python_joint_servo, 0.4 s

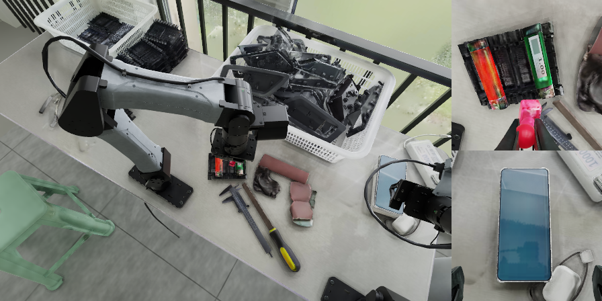R joints 4 56 41 -38 -5 -6, 270 -276 135, 60 13 -79, 21 -98 -1, 95. L joints -54 78 59 -71 -6 -75, 142 144 107, 9 6 -99, 35 -94 -3, 11. Camera -114 2 695, 39 26 -88, 54 -84 -1
right.servo_j([0.067, 0.978, 0.718, -0.658, -0.095, -0.111])
right.gripper.move(0.095)
left.servo_j([-0.948, 1.362, 1.033, -1.239, -0.108, -1.301])
left.gripper.move(0.011)

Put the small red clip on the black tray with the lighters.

right.gripper.move(0.096)
left.servo_j([-0.871, 1.345, 0.926, -1.165, -0.134, -1.503])
left.gripper.move(0.000)
